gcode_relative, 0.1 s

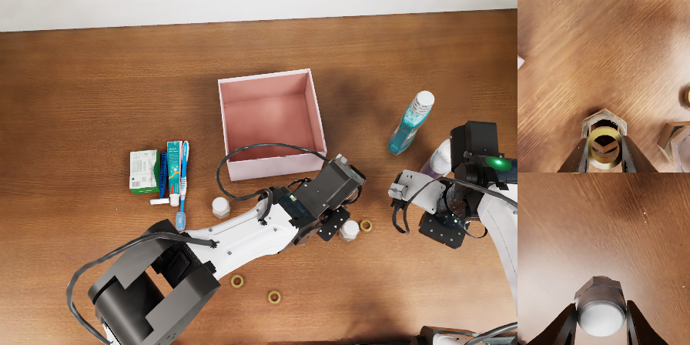R 225 -279 104, 1 -1 -100, 87 -49 1, 30. L 285 -108 46, 35 -36 -87, -72 -69 -1, 20. Camera 18 17 894, 37 0 -93, -4 -100 -2

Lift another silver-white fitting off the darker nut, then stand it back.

T1 G91 G1 X0.0 Y0.0 Z0.0 A0.0 B0.0 C0.0 S18.8
T2 G91 G1 X0.2 Y-0.5 Z-1.8 A0.0 B0.0 C0.0 S9.0
